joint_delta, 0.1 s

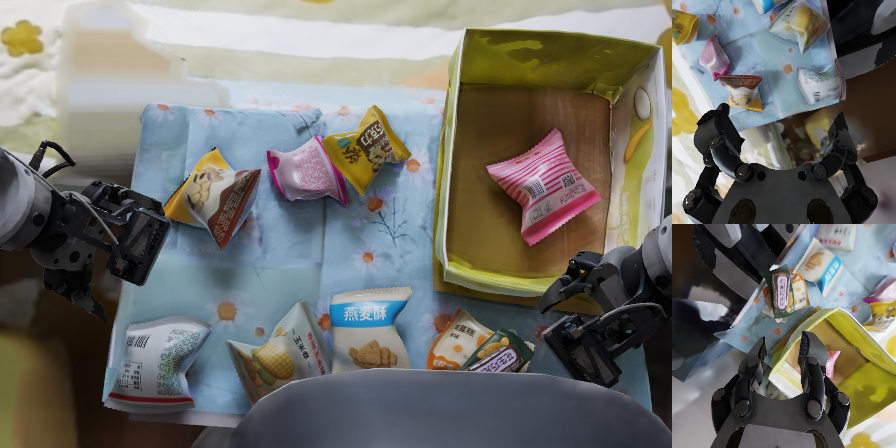R joints 51 -34 -66 -119 -67 -56 -15, 249 -204 231, -31 38 -87, 77 64 0, 46. L joints -42 -22 65 -110 65 -49 11, 281 265 193, -15 -48 -87, -95 31 0, 120. Camera 198 33 1054, 16 1 -99, 7 -100 0

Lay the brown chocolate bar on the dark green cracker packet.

R513477477521471508446501 L500500500500500500500501
